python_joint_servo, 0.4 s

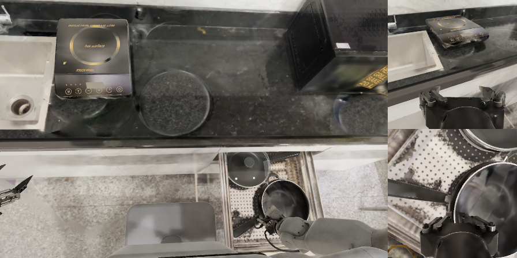R joints -126 -10 15 117 64 -19 24, 111 -433 -284, 9 -10 -99, 63 -77 14, 14. L joints 137 -51 -110 -123 -55 32 49, 290 443 92, 73 -32 -61, -38 -93 3, 88. Camera 152 2 846, 33 -10 -94, -4 -100 9
right.servo_j([-2.200, -0.173, 0.257, 2.041, 1.124, -0.325, 0.422])
right.gripper.move(0.014)
left.servo_j([2.394, -0.885, -1.913, -2.142, -0.964, 0.566, 0.849])
left.gripper.move(0.088)

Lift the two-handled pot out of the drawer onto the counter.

right.servo_j([-2.252, -0.103, 0.343, 2.015, 1.073, -0.378, 0.389])
right.gripper.move(0.013)
